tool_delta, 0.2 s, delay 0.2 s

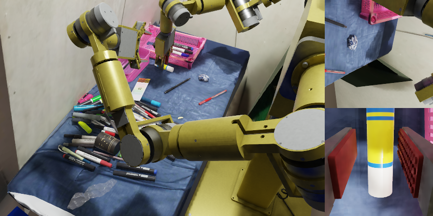R 3 834 1024, -4 97 23, 50 -18 85, 32. L -53 598 825, 41 60 69, 15 -78 60, 82. Camera 865, 0 74 67, 100 0 0

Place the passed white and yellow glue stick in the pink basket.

R499499509500500499501 L500500500500500500501
